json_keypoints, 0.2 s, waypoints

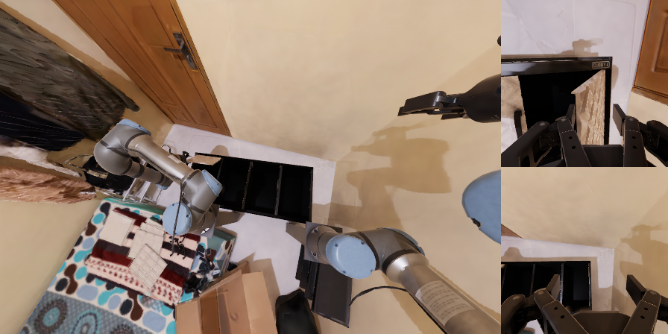R 374 -362 1275, 49 1 -87, -1 -100 -1, 88. L 425 718 476, 36 0 -93, 93 0 36, 53. Camera 71 -20 1598, 31 15 -94, 18 -98 -10
{"right": {"points": [316.0, -362.9, 1380.2, 374.6, -308.5, 1275.8, 374.0, -416.0, 1274.8]}, "left": {"points": [381.1, 717.3, 588.2, 458.5, 717.5, 489.6, 390.6, 717.6, 463.2]}}

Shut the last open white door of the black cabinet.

{"left": {"points": [366.6, 718.3, 577.9, 444.2, 718.4, 479.5, 377.1, 718.5, 453.0]}}
